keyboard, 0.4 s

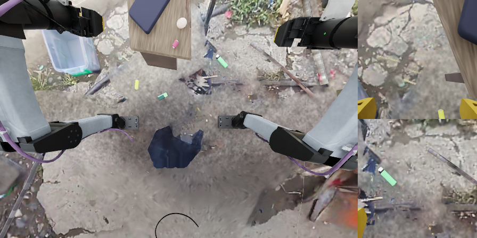R 348 409 233, 1 88 48, 100 0 -1, 93. L -269 408 284, 22 83 52, 94 -3 -34, 64. Camera 725, 0 100 -4, 100 0 0

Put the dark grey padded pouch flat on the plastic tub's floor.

L> d67 r7 w46 i10 e13 l1 x20
